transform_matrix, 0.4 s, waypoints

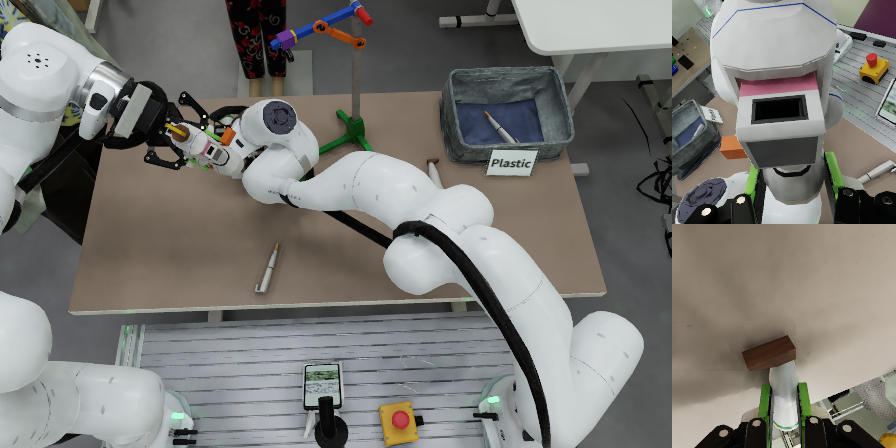R 668 241 24, 45 45 -77, -22 90 38, 22. L 383 198 352, -35 -83 -44, -77 52 -36, 48. Camera -140 -8 1093, 45 -1 -89, -4 -100 -1
right matrix: -0.865 -0.225 0.448 0.668 -0.002 0.895 0.446 0.241 -0.501 0.385 -0.775 0.024; gripper: 0.022
left matrix: -0.527 -0.774 -0.350 0.383 -0.215 0.520 -0.827 0.198 0.822 -0.361 -0.440 0.352; gripper: 0.048

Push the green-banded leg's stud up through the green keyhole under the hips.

right matrix: -0.866 -0.224 0.448 0.659 -0.001 0.895 0.446 0.232 -0.501 0.385 -0.775 0.071; gripper: 0.000
left matrix: -0.526 -0.775 -0.350 0.383 -0.214 0.519 -0.828 0.198 0.823 -0.361 -0.439 0.352; gripper: 0.008
